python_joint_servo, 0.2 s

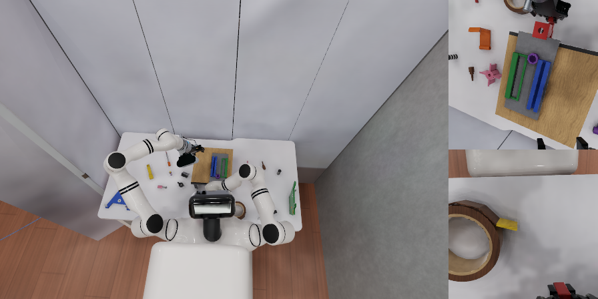R joints 104 107 3 85 -108 53 -59, 265 17 75, 24 1 -97, 0 100 1, 14. L joints -90 -45 -18 -88 -120 50 300, 428 119 324, 31 -30 -90, -22 90 -37, 41. Camera -178 -48 1465, 48 2 -88, 6 -100 0
right.servo_j([1.811, 1.871, 0.060, 1.491, -1.891, 0.923, -1.027])
right.gripper.move(0.014)
left.servo_j([-1.576, -0.793, -0.311, -1.540, -2.091, 0.870, 5.229])
left.gripper.move(0.041)

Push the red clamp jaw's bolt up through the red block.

right.servo_j([1.823, 1.847, 0.071, 1.516, -1.878, 0.932, -1.027])
right.gripper.move(0.000)
left.gripper.move(0.042)
